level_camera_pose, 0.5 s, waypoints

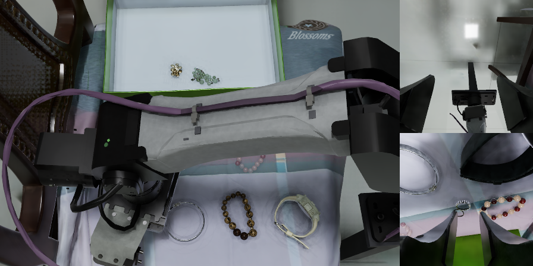R -66 669 188, -2 100 0, -97 -1 26, 30. L -500 398 366, -1 89 45, 100 -2 5, 87. Camera 698, 0 93 36, 100 0 0
R483667297498600500403499526030 L375600341499589545600498505087

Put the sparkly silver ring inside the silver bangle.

R485668297499600500403499526030 L375599341
